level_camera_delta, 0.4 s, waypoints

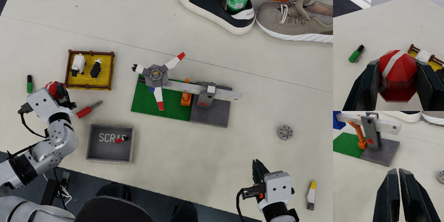R 205 797 117, -18 36 92, 98 1 19, 3. L -290 834 313, -35 35 87, 88 -19 43, 36. Camera 947, 0 96 29, 100 0 0

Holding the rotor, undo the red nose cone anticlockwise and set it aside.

R500501500500500500499 L413544465494470514489
